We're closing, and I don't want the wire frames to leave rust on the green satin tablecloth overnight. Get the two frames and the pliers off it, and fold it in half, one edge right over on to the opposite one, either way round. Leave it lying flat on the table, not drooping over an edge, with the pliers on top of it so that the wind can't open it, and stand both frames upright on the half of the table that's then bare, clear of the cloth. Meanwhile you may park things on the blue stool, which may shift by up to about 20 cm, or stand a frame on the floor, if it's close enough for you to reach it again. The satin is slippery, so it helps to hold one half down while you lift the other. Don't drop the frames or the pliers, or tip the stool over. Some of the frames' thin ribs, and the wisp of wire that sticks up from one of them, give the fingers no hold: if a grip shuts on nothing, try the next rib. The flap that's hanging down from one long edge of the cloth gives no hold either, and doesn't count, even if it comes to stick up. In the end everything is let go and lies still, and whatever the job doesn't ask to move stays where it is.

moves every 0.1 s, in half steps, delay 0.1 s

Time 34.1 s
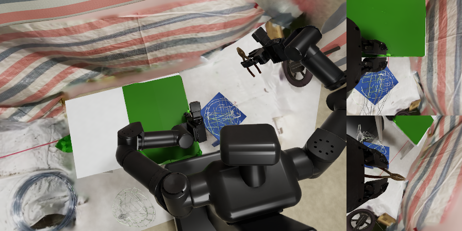C576 R598764396467590529567500575039e663692318 L526801331487582556598500522009e456718273

R491490505
R491492505
R493492504
R495494503
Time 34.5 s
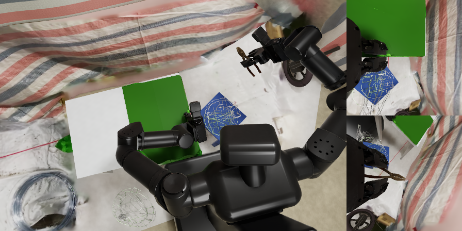C576 R598764396467590530566500575039e663692318 L526801331487582556598500522009e456718273

R496496502
R496496502
hold
hold
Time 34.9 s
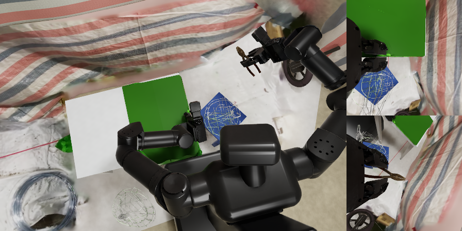C576 R597763396466589530566500575039e663692318 L526801331487582556598500522009e456718273

hold
hold
L501500502500500500522
L501500502500500500522
L500498500500500500518
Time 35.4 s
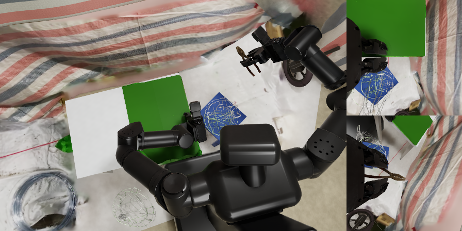C576 R597763396466589530566500575039e663692318 L526801331487582556598500522016e456718273

L500500500500500500508
hold
hold
hold
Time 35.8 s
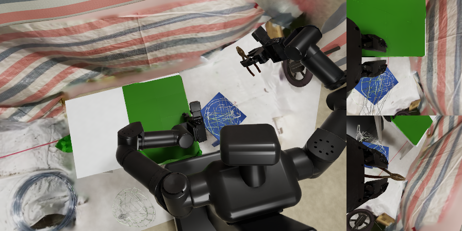C576 R597763396466589530566500575039e663692318 L526801331487582556598500522029e456718273

hold
L500478500
L500454500
L511444499503502501516
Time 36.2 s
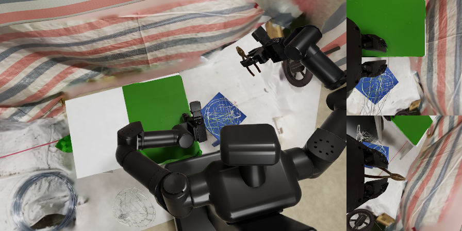C576 R597763396466589530566500575039e663692318 L526799331487582555598500522029e456718274

L518446495503502501516
L535466485504518498512
L549484485507536496505
L561504471511548499500
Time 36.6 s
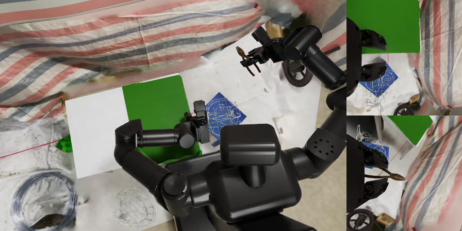C576 R597763396466589530566500575039e663692318 L532790329493581558599499513043e455715275

L575512463511552499500
L589518453509556500500
L592516456511558499500
L589516458511556499500
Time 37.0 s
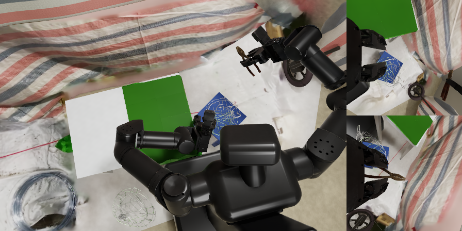C576 R597763396466589530566500575039e663692318 L546792323515577562598498480044e455714276

L580516463511552499500
L566514470509542500500
L551512476507534501500
L533508486504522500500
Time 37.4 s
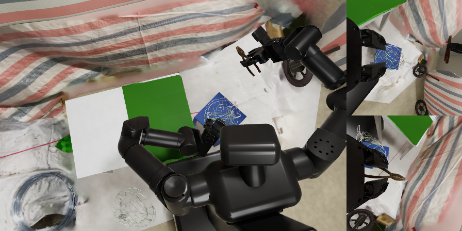C576 R597763396466589530566500575039e663692318 L565795314541572557582499443044e459714281

L518506492504514500500
L507504496503506501500
L502502499
hold
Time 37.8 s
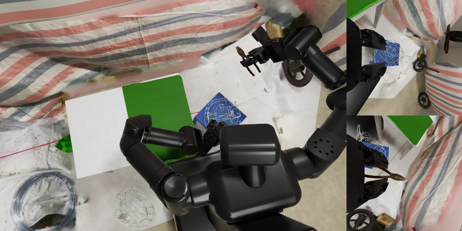C576 R597763396466589530566500575039e663692318 L568796313546570554577500436044e461713283

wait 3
L505514513
L510528526
L520544539500502500500
L527556545
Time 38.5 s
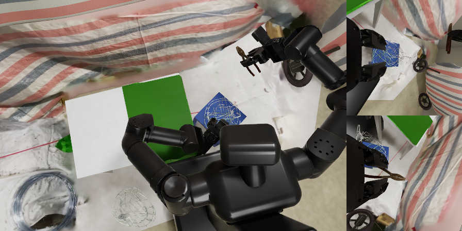C576 R597763396466589530566500575039e663692318 L570800316546570554576500435044e464715284

L530556543
L532554537
L529542527
L521530521
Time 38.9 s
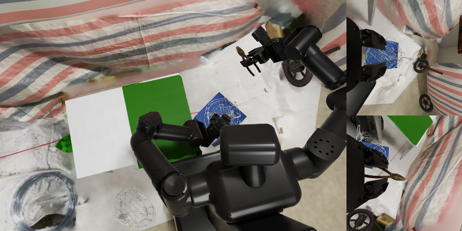C576 R597763396466589530566500575039e663692318 L576811325546570554576501435044e472720287

L512516509498500501460
L504506503500500500460
L502500499499502498464e495506491
L499500498500500500479
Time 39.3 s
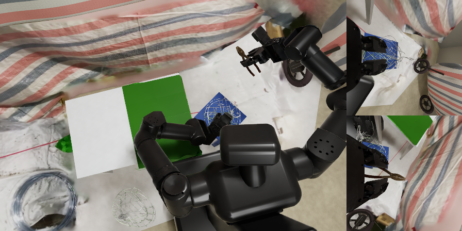C576 R597763396466589530566500575039e663692318 L578813327546571554576501435022e476721287

L499500498500500500479
L503500496500500500479
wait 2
L501484497
L499466498
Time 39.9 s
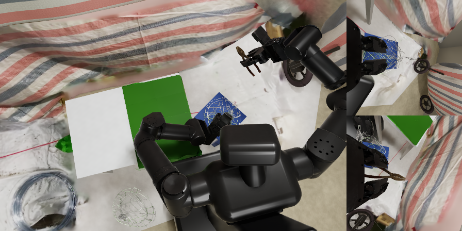C576 R597763396466589530566500575039e663692318 L578813327546571554576501435021e475722286

L500458504
L500460509
L501476506
L501490506
